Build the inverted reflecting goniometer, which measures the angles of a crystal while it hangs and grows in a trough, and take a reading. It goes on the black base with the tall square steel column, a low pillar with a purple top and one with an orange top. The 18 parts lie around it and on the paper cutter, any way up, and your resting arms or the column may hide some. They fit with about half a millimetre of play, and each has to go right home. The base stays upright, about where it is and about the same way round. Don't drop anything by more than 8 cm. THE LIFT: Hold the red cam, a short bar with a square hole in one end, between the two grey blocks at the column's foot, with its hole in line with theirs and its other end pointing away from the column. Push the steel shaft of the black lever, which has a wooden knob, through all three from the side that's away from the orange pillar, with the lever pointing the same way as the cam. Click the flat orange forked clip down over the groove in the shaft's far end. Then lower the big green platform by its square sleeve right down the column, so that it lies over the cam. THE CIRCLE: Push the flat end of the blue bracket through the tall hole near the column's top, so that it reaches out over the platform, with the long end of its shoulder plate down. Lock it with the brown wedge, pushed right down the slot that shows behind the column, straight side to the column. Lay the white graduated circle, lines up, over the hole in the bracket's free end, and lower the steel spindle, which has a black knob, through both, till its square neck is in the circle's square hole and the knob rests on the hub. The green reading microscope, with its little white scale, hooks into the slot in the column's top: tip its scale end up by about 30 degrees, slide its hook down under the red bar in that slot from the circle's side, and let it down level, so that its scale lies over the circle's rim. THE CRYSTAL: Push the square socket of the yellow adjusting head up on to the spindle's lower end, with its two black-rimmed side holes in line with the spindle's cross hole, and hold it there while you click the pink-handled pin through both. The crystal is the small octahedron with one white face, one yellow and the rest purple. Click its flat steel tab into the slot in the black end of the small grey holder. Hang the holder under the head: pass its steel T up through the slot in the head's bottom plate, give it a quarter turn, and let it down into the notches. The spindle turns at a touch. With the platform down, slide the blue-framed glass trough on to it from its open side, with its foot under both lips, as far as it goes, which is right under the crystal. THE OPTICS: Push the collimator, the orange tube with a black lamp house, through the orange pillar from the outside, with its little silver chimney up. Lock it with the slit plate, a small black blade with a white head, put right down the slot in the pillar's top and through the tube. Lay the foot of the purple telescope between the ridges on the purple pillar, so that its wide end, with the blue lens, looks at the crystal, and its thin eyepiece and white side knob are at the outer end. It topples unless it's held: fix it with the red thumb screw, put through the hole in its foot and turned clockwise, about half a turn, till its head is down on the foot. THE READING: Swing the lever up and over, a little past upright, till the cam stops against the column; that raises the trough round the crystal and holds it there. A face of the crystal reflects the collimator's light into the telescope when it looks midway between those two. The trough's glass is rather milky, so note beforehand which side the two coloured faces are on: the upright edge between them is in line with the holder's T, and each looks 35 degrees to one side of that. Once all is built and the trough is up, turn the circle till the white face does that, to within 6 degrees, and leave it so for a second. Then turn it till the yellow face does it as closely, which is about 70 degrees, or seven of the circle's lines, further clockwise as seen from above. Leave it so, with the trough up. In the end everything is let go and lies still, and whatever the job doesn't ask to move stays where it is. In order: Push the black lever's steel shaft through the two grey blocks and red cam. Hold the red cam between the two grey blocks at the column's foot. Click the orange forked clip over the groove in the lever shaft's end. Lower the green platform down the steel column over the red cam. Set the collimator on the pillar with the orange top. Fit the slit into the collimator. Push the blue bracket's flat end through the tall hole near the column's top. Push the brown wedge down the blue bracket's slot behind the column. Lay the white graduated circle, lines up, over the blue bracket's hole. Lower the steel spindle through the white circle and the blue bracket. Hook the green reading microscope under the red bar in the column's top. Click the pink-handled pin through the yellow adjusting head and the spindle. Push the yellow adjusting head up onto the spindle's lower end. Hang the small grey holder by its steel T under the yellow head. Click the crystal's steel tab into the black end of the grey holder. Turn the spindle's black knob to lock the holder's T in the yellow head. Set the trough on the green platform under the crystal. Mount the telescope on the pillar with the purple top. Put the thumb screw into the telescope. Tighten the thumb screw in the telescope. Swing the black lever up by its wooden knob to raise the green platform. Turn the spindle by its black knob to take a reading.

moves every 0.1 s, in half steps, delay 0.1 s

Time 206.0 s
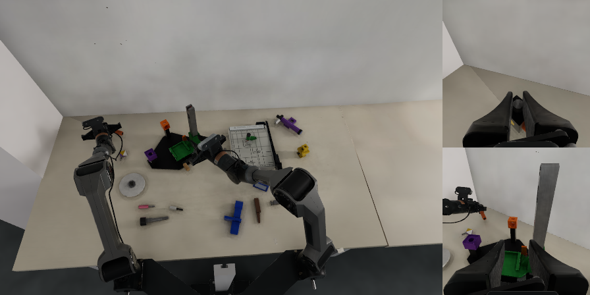C559 R479716387433522571573505568029 L368743432461536585591503541011

L499494497
L498492499
L498490499
L498490499
L498490499
L498490499
L498490499
L498490499
L498490499
L498490499
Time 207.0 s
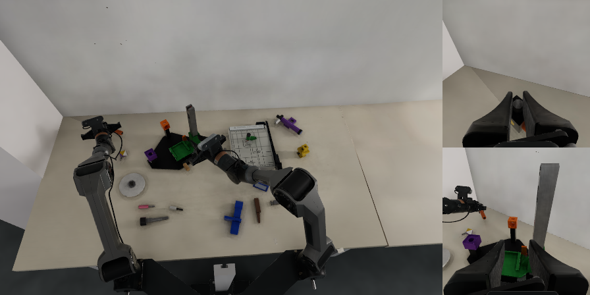C559 R479716387433522571573505568029 L368743431461537584591503541011

L497490501
L497494501
hold
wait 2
L524486515503508499490
L551476528504518500490
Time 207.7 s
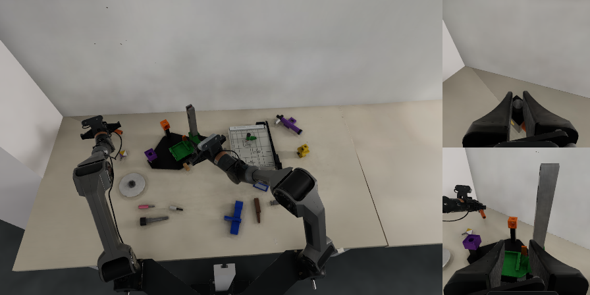C559 R479716387433522571573505568029 L368742431461537584591503541011

L572468539504526500490
L561470535503522502490
L571470534503524502490
L576470532503526502490
L586470536503528502490
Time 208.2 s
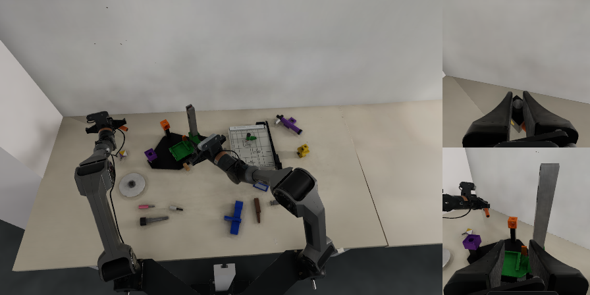C559 R479716387433522571573505568029 L377738436472536589596502529011

L568474530503522502490
L572474528501522503490
L579474524498524503490
L589472526498528503490
L572476520501522503490
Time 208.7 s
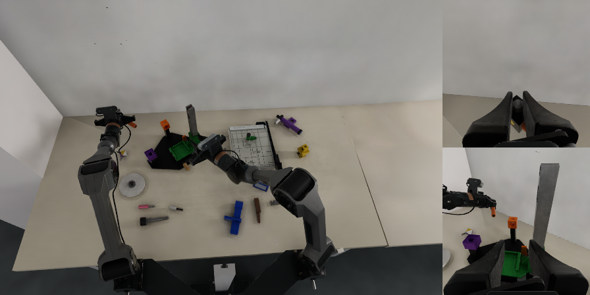C559 R479716387433522571573505568029 L392734441487536592599504512011

L574478517500522504490
L579478516497524505490
L592476518496526507490
L600474521494528506490
L596478519495524504490
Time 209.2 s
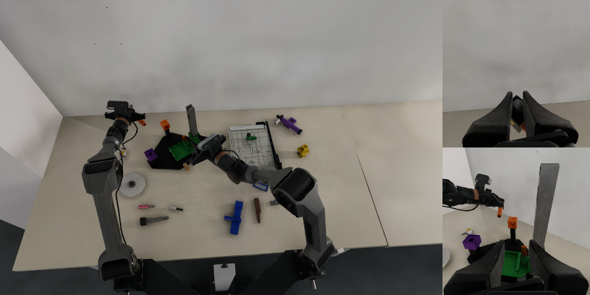C559 R479716387433522571573505568029 L405731444500538592600508497011

L582484515496520502490
L559490510497514501490
L548498510498510496490
L540504511496506491490
L538510511497506489490
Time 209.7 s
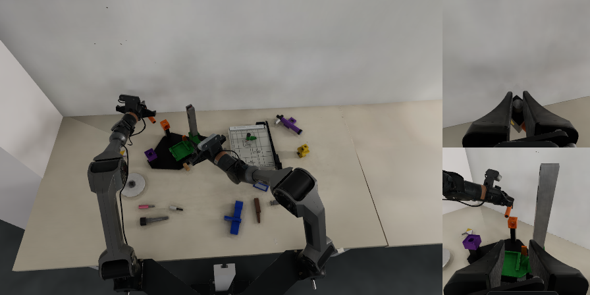C559 R479716387433522571573505568029 L418727447511539591599507485011

L534518509496506491490
L531524507496506491490
L531522507496506491490
L533518508496506491490
L533514508498506492490
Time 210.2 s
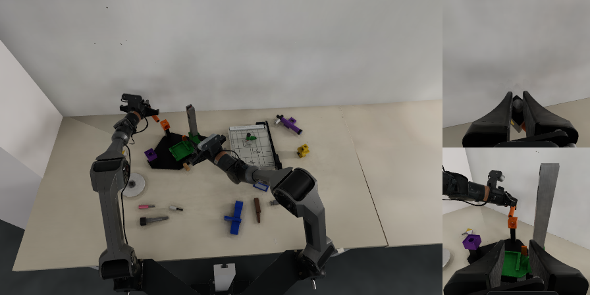C559 R479716387433522571573505568029 L422728448515540590599501483011

L531514507497506493490
L523512505498504496490
L520512503
L515512502
L515512502
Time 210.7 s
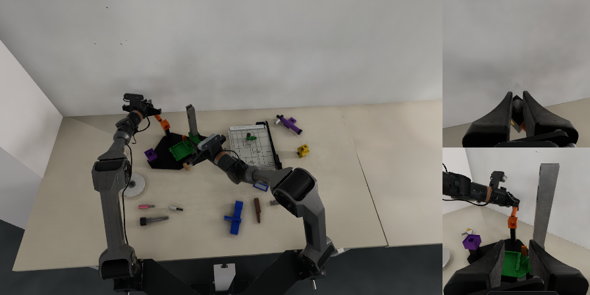C559 R479716387433522571573505568029 L424729449517540590598499482011

L513512501
L513512501
L513512501
L513512501
L513512501
L513512501
L513512501
L513512501
L513512501
L517514503
L520518503498504499490
L521520504
L522518502
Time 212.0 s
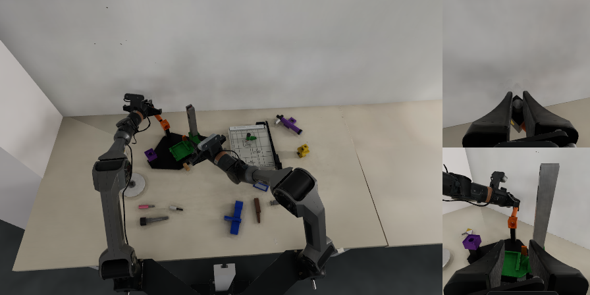C559 R479716387433522571573505568029 L425730449517540590598499482011

L520514503
L518512501
L511510502
L506506501
L504504500
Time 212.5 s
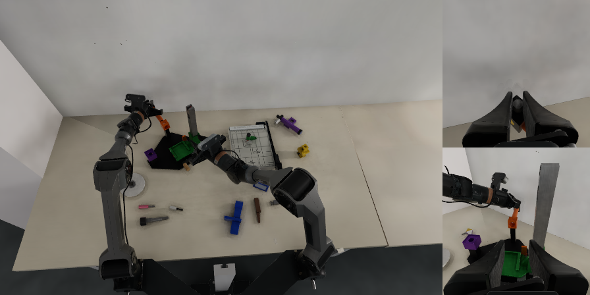C559 R479716387433522571573505568029 L426730449517540590598499481011

L503502499
hold
L504502500
L506502501
L504502500
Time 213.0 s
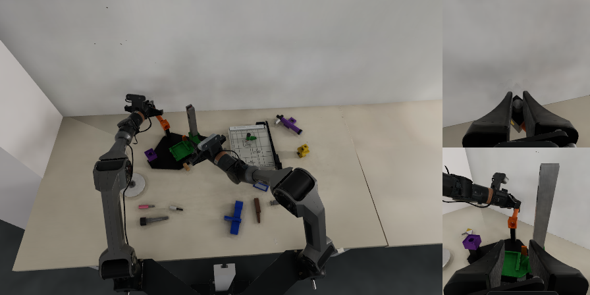C559 R479716387433522571573505568029 L426730449518541589598499481012

L504502500
L504502500
L503502502
L503502502
L503502502
L503502502
L503502502
L503502502
L503502502
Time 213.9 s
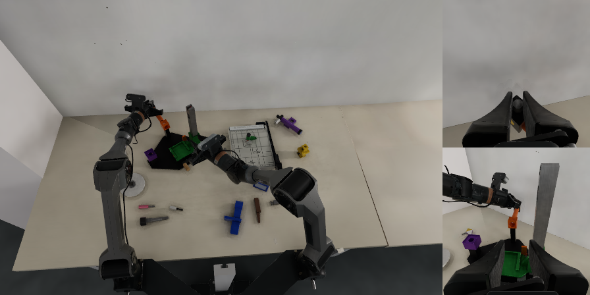C559 R479716387433522571573505568029 L426730449518541589598499480012

L505502499
L505502496
L506502494
L508502491
L507498492
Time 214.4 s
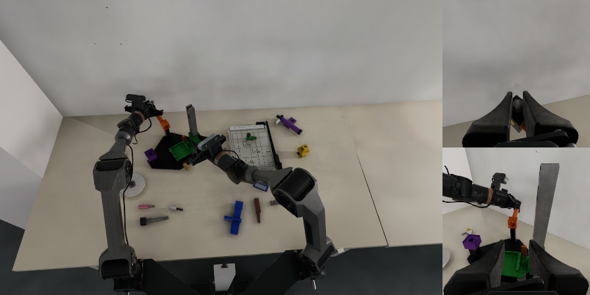C559 R479716387433522571573505568029 L426731448518541589598499481012

L505496496
L505496499
L505498499
L505498499
L505498499
L505498499
L505498499
L505498499
L505498499
L505498499
L505498499
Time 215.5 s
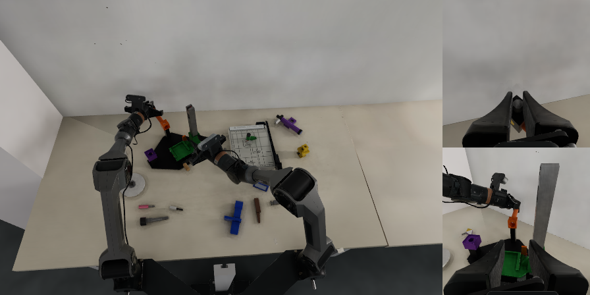C559 R479716387433522571573505568029 L426730448518541589598499481012

L505500499
L504500498
hold
L504500500
L504500500
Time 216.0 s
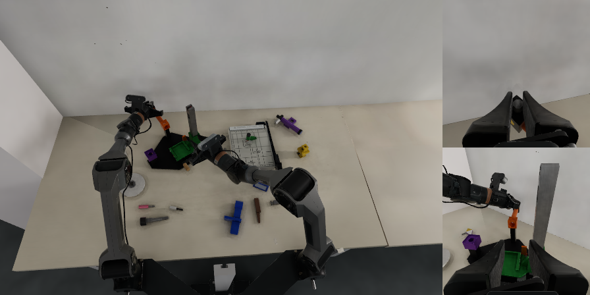C559 R479716387433522571573505568029 L426730448518541589598498481012

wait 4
L507500497503500499490
L510500492
L508500491
L509500489
L509498489
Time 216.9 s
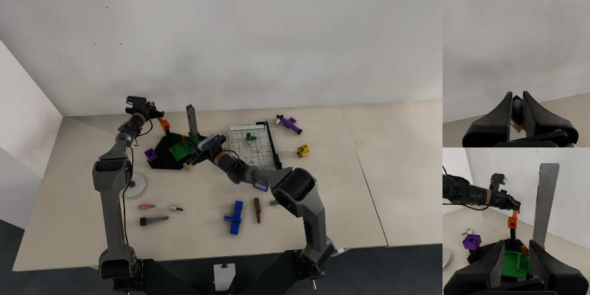C559 R479716387433522571573505568029 L428730446518540590598498481012

L508500491
L506502494
hold
hold
hold
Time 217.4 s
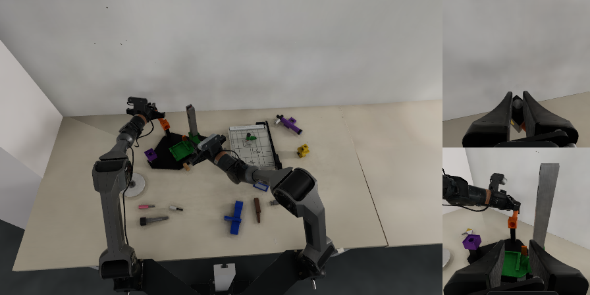C559 R479716387433522571573505568029 L429730445518540590598498481012

L509500485
L520502470
L526502462
L527500460
L527502460
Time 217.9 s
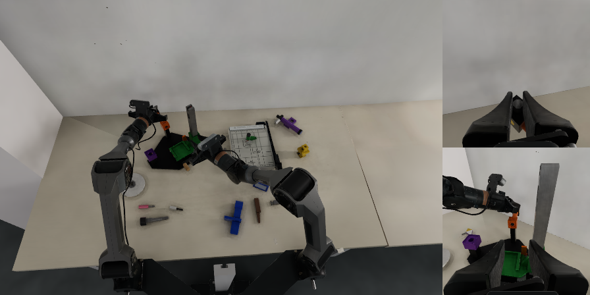C559 R479716387433522571573505568029 L433730440518540590598498481011

L526502462
L517502473
L514502478
L512502479
L512502479
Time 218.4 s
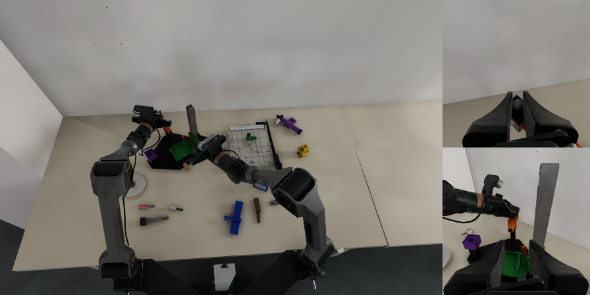C559 R479716387433522571573505568029 L437730433518540590598498481011

L510502483
L506502487
L505500489
L506500487
L507502485
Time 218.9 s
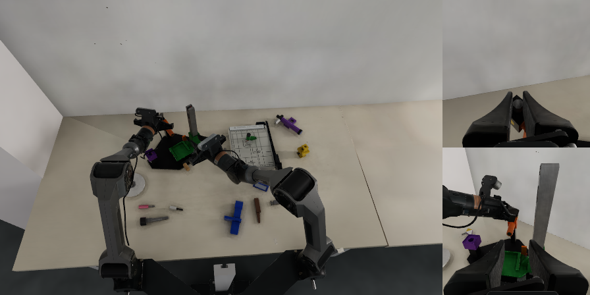C559 R479716387433522571573505568029 L439730430519540590598498480011

L506502487
L501500494
L500502496
L500502496
L500502496
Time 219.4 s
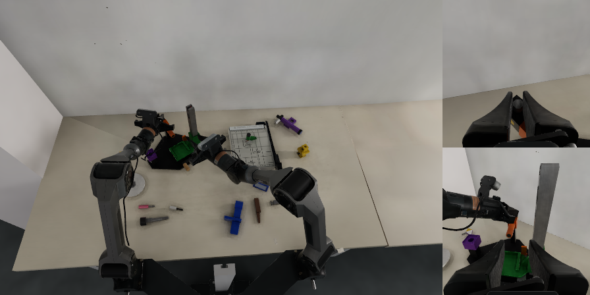C559 R479716387433522571573505568029 L440730429518539590598499481011

L500502496
L500502496
L502502497
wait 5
L501500498
L500498500
L500498500500500500514
L500498500500500500511
L499498502500500500508
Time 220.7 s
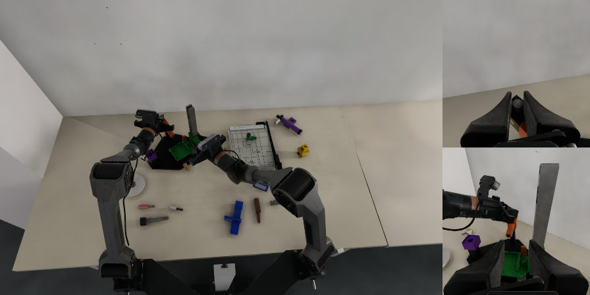C559 R479716387433522571573505568029 L440729429518539590598499481022

L498504503
L498508503
L498508503
L496508502
L495508504
L495506504
L495506504
L495506504
L495506504
L495506504
L495506504
L495506504
L495506504
L495506504
L495506504
L496506502
L496506502
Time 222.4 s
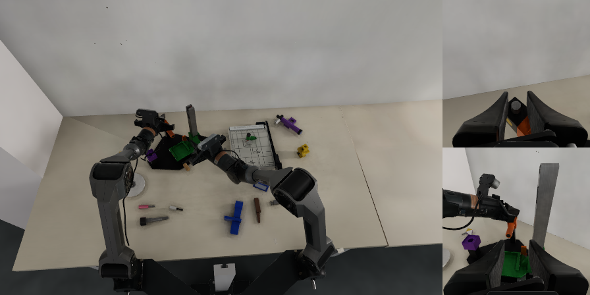C559 R479716387433522571573505568029 L441728429518539590598499481022

L497506501
L497504501
L497504501
R513488482 L497488493
R526474464501498498500 L495472485
R524476468 L491470464497500510500
R514480481 L488474446493502519500
R505490491 L488488439487504532500
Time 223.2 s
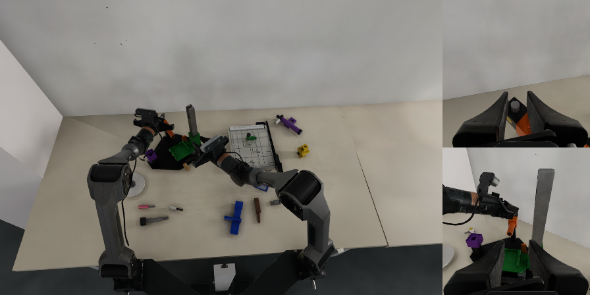C559 R482713384433522571573505568029 L440725425518541590598502480022

R504496493 L487498441483506539500
R503496495 L490502443480508541500
R503496495 L498504442480510541500
R503496495 L501506440478514540500
R503496495 L502508436478516540500
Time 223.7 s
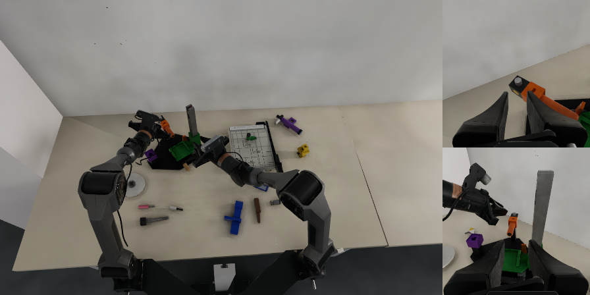C559 R482713384433522571573505568029 L438724413510555583592526472022

R503496495 L501514433475516537506
R503494495 L505518430474520538506
R502496497 L507526427473522537500
L508534425472526534500
L507542423470528531500
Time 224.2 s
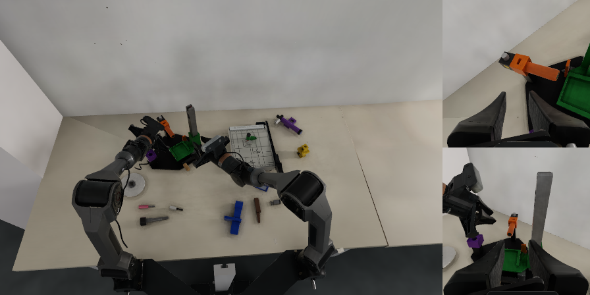C559 R482712383433522571573505568029 L438727400505570571579541454028

L510546422469528528500
L514550419467530524500
L516552416466530521500
L517550414467532520500
L519548411467532515500
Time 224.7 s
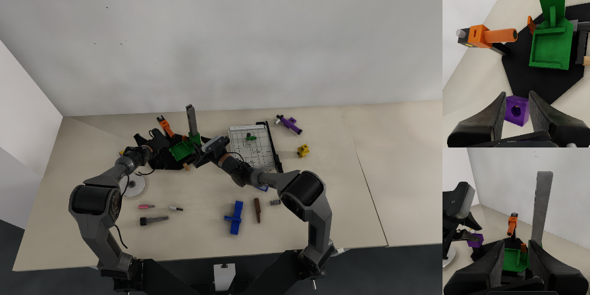C559 R483712383433522571573505568029 L439736384504585553559541431028

L522544410468534514500
L523542409469536512500
L518528436479526508500
L519526434478526505500
L521526426476530504500
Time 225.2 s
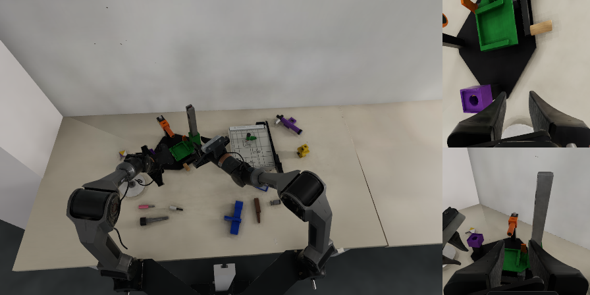C559 R482712383432522570573504568029 L442742370507593537541531414028

L517520438479524504500
L521522431477528503500
L523522423476532502500
L527524409472540499500
L530524401472542497500
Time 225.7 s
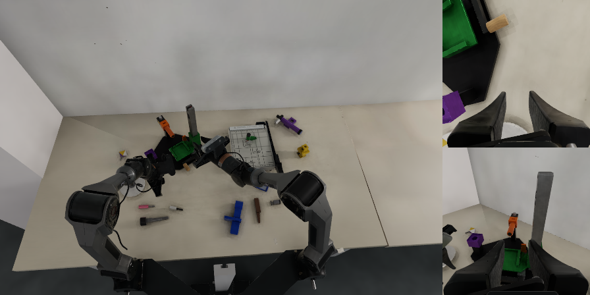C559 R482712383432522570573504568029 L446746357511597521521519404028

L523516427479528496500
L522512434482526496500
L522508436483524494500
L521508435483526494500
L518506448486520496500
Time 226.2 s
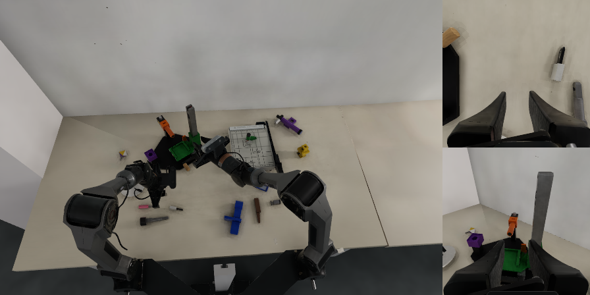C559 R482712383432522570573504568029 L449748345516598508503508400028

L516506454486518496500
L514504457489516495500
L513504456489514495500
L513504459489512495500
L511502462489512495500
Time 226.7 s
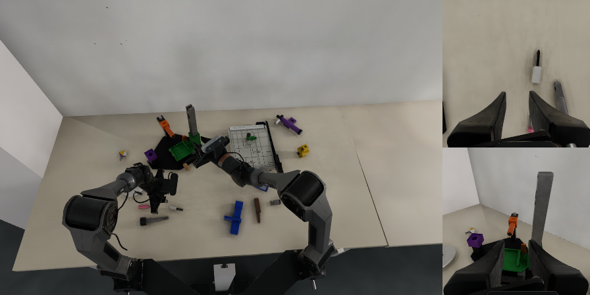C559 R482712383432522570573504568029 L451748340518598502494503400028

L512502465489512495500
L513502463489512495500
L511502462490510497500
L510502468491508495500
L507502476493506496500
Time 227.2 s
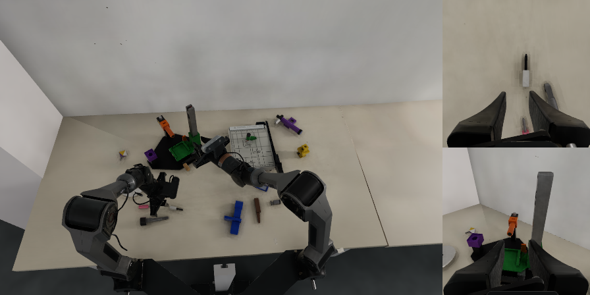C559 R482712383432522570573504568029 L452748336520598497487500401028

L505502480495504497500
L504502482494502499500
L503502483494500499500
L503502483494500499500
L503502483494502499500
L503502483
L503502483
L503502483
L503502483
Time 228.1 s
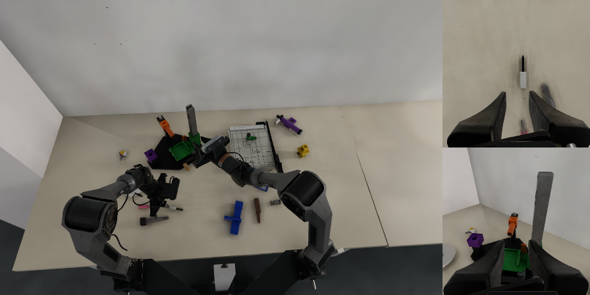C559 R482712383432522570573504568029 L452748336520598497486499401028

L504502486
L503502490
L501500494
L502500497
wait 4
L505516496
L508528495
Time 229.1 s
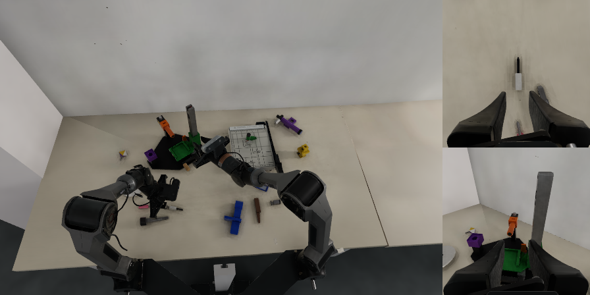C559 R482712383432522570573504568029 L453749334521598494486497401028

L507536497500498500500
L503528502
L502524504
L502524504
L503526502
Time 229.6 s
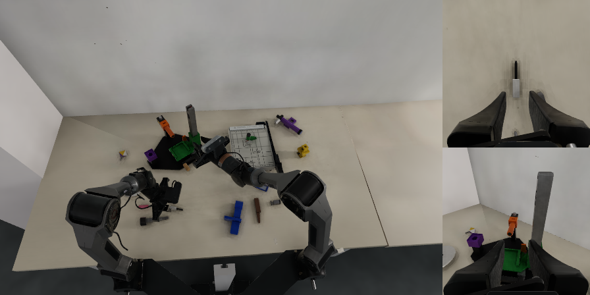C559 R482712383432522570573504568029 L454753333521597494486497401028

L502524504
L502524504
L501524503
L501520503
L499514502
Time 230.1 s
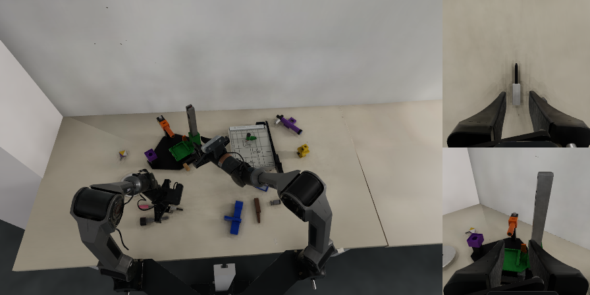C559 R482712383432522570573504568029 L455757333522597494486497401028

L499510502
L499508502
L497508501
L496508502
L496508502
L498508503
L496508502
L498506503
L498506503
L498506503
L498506503
L496506502
L496506502
L498506503
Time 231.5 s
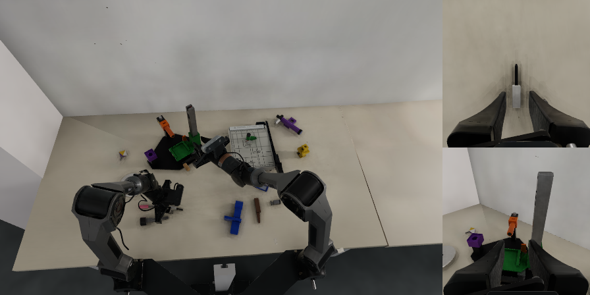C559 R482712383432522570573504568029 L455758333521598494486497401028

L496506502499500502500
L496506502
L497506505
L497504505
L496502507
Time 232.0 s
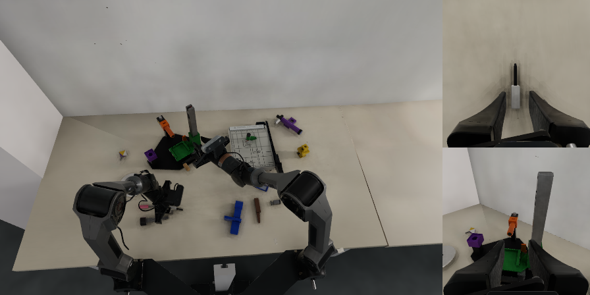C559 R482712383432522570573504568029 L455759333521598493486496401028

L498498508
L499498506
L500496504
L500496504
L500496504
L500496504
L500496504
L500496504
L500496504
L500496504
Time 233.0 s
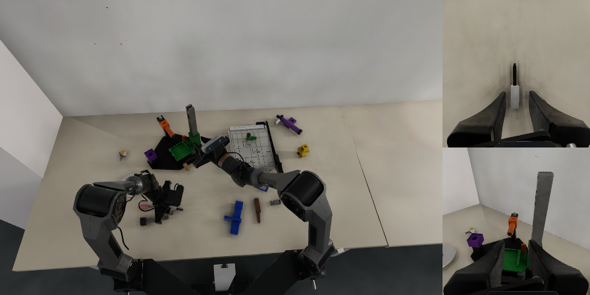C559 R482712383432522570573504568029 L455759333520598493486496401028

L501498503
hold
hold
hold
L500500500500500500472
L500500500500500500472
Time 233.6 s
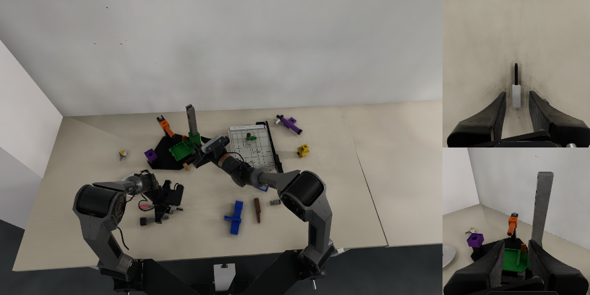C559 R482712383432522570573504568029 L455758333520598493486496401014

L500500500500500500486
L500500500500500500491
L500500500500500500491
L500500500500500500491
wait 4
L500478500
L500454500
L505444508498486496491
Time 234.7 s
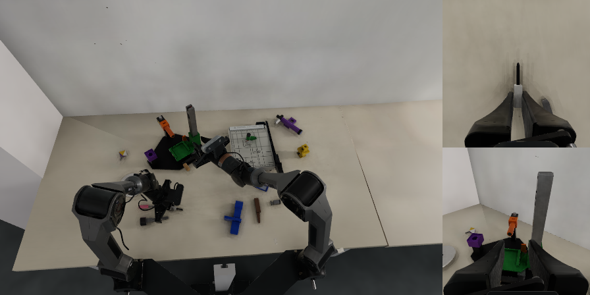C559 R482712383432522570573504568029 L455755334521598495486497401009

L507446516494474494491
L509460527491462492491
L508472533489456491491
L509480536490452489491
L510484537488450488491
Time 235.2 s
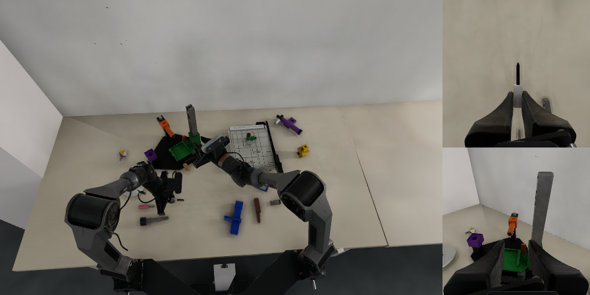C559 R482712383432522570573504568029 L458746340526597497508495400009

L510488537487450487491
L510490537485450486491
L509490538485450486491
L509490538484450483491
L508488540484450483491
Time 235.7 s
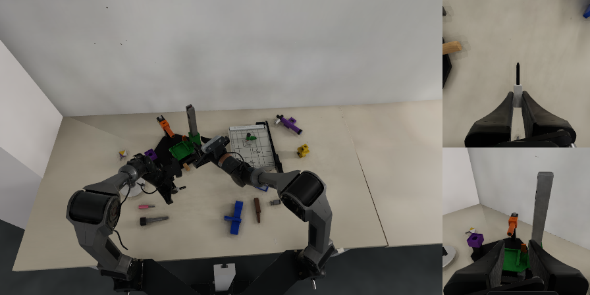C559 R482712383432522570573504568029 L460743347533594500536488408009

L508488540484450483491
L507486542484452483491
L506486541484452483491
L505486543483452482491
L505484543483452482491
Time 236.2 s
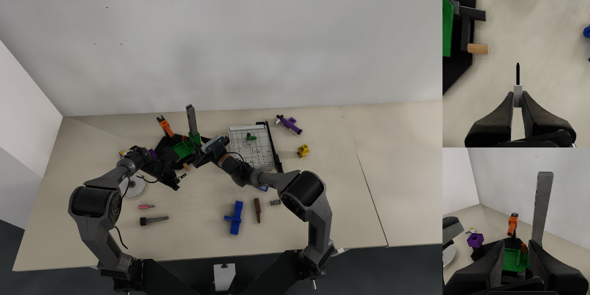C559 R482712383432522570573504568029 L462739357542591505564475427009

L505484543482452480491
L505484543482452480491
L504482544482454480491
L501482545482454480491
L501480545483454478491
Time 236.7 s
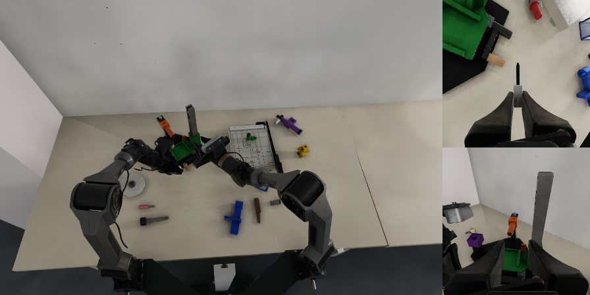C559 R482712383432522570573504568029 L463735365549587510578462451009

L501480545481454477491
L500480547481456477491
L498478546480456476491
L496478545481456474491
L496476545481456474491
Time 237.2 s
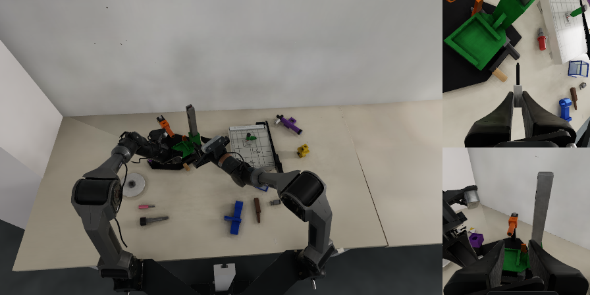C559 R482712383432522570573504568029 L464730375557580518582445484009

L495476546481458474491
L493474547481458474491
L493474547479460473491
L491472546480460471491
L491472546478460470491
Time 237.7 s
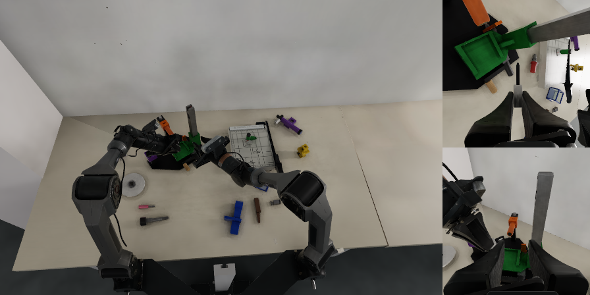C559 R482712383432522570573504568029 L463724385563573525573433514009

L489472545478460470491
L489470545479462469491
L486468546479462469491
L485468545479464469491
L485466545478464468491
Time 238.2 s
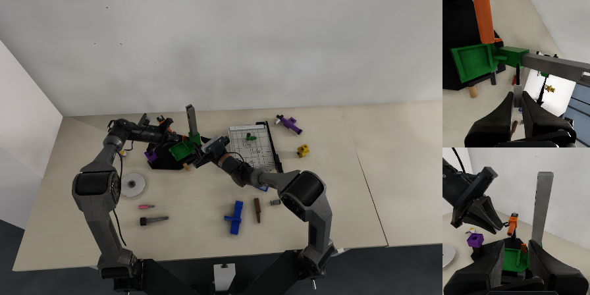C559 R482712383432522570573504568029 L461717394568565533552425541009

L483466543479466466491
L481466542479466466491
L480464541478468463491
L480462541478468463491
L478464540478470463491
